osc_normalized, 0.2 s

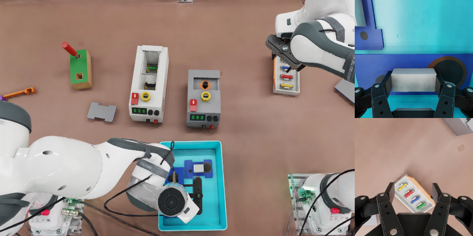R 423 -330 282, 0 0 -100, 76 65 0, 62. L 3 51 28, 10 0 -99, -99 0 -10, 65. Camera -38 27 1054, 32 1 -95, -1 -100 -1

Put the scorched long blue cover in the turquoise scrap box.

[0.000, 0.000, 0.000, 0.000, 0.000, 0.000, -0.43, -0.004, 0.006, -0.006, 0.000, 0.000, 0.000, -0.96]
